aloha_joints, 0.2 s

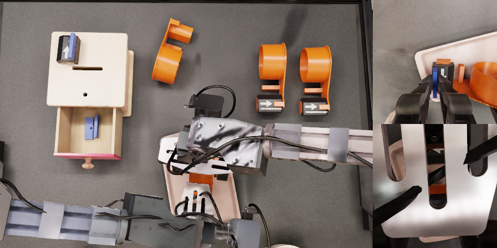R joints -8 24 2 10 69 87, 27 -39 74, -18 -7 -98, 15 98 -10, 48. L joints -9 30 -8 1 63 -4, -71 -22 58, -1 -10 -100, 100 -8 0, 6. Camera 0 3 833, 16 -2 -99, 0 -100 2
[-0.154, 0.524, -0.135, 0.022, 1.093, -0.063, 0.09, -0.144, 0.416, 0.040, 0.172, 1.199, 1.510, 0.76]

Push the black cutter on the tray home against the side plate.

[-0.153, 0.528, -0.145, 0.024, 1.089, -0.062, 0.00, -0.146, 0.419, 0.036, 0.174, 1.195, 1.522, 0.06]
